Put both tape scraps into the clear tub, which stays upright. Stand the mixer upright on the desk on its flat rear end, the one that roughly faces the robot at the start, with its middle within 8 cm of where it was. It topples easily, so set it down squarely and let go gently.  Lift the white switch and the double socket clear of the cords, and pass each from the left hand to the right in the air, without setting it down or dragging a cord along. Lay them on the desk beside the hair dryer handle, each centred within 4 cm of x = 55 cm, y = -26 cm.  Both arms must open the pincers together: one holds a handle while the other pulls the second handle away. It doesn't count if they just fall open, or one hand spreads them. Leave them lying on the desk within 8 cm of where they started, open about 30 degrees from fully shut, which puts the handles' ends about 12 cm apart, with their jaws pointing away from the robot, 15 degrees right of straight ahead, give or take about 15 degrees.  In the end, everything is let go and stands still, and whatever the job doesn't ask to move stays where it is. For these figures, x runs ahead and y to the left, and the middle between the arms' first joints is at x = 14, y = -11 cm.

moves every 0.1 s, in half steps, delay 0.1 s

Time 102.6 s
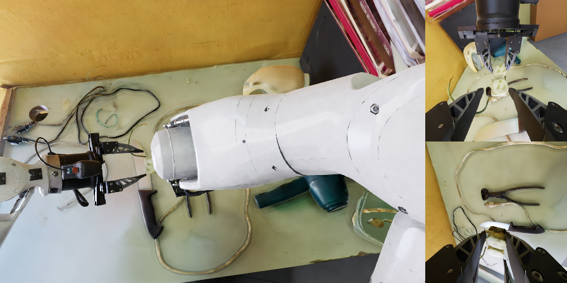C566 R472659308474593528515532406033e540542271 L457655305582550527512533406049e382629212

L492490496
hold
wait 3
R498502502500502502490e500502502
R492504506500508506490e496504504
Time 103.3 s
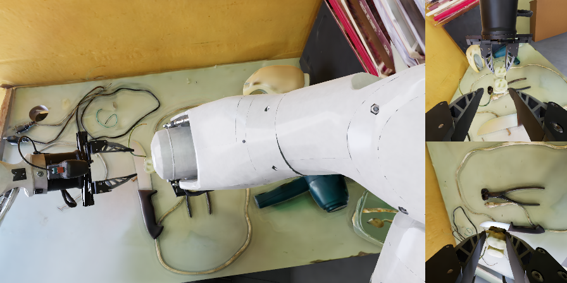C566 R472659308474592528514532406033e540542271 L455652304582550528512533406049e382628209

R485508513503516510490e490510509
R483516519503522510490e483516513
R483522525505528512490e477520515
R490524533507534512490e475522517
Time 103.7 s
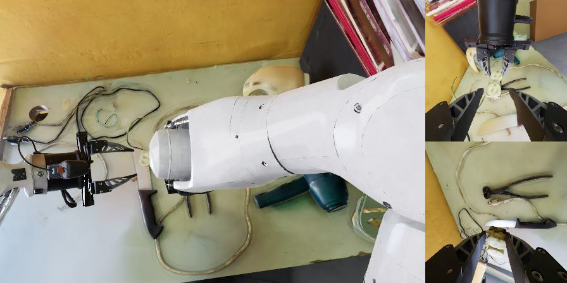C566 R469660312472590534499535406033e538544273 L455652304582550528512533406049e382628209

R502528534509540510490e473526518
R514532537510546507490e469528518
R530536534510548501490e467530518
R546536529510550497490e469532518
